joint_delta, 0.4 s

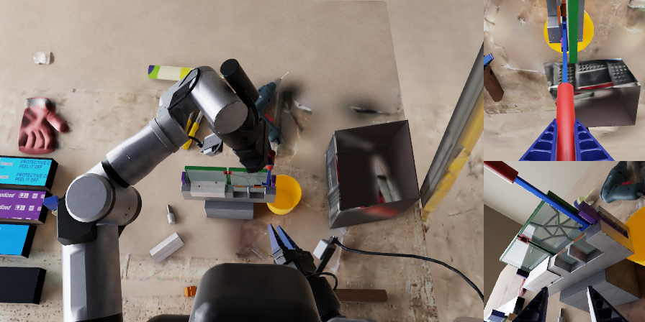R joints -18 -64 77 -145 63 60 56, 315 -82 201, 91 39 -16, 12 -60 -79, 36. L joints -107 35 -62 -61 109 86 -52, 442 -63 330, 0 -35 -94, 100 -4 2, 16. Camera 55 -18 1173, 41 2 -91, 2 -100 -1

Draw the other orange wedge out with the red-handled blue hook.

R500500500500500500500501 L528505494474490474499484
